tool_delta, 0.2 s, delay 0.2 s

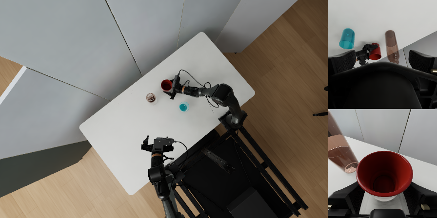R 20 1124 256, -85 45 27, 31 1 95, 78. L -35 862 -92, -2 83 56, -99 -8 7, 99. Camera 1164, 0 100 8, 100 0 0

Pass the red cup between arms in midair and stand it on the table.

R498499501500500500522 L500500500500500500501
